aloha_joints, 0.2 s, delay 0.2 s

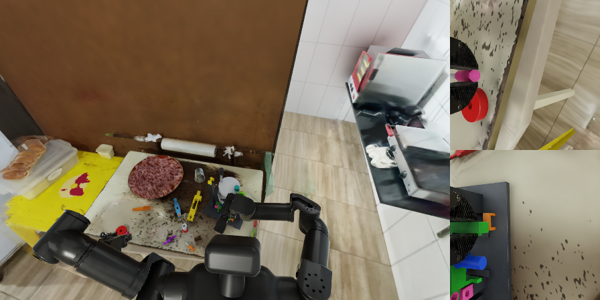R joints -80 -25 97 -109 30 21 83, 429 -3 84, 25 -5 -97, 38 92 5, 14. L joints 17 130 -55 -126 -57 25 -3, 290 540 66, 50 12 -86, -22 97 0, 15. Camera -121 26 1207, 68 1 -73, 4 -100 2
[0.291, 2.270, -0.957, -2.201, -0.994, 0.445, -0.060, 0.14, -1.392, -0.432, 1.698, -1.897, 0.523, 0.368, 1.450, 0.13]

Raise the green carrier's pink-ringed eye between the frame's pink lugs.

[0.291, 2.270, -0.957, -2.201, -0.994, 0.445, -0.060, 0.00, -1.395, -0.433, 1.696, -1.883, 0.518, 0.355, 1.444, 0.00]
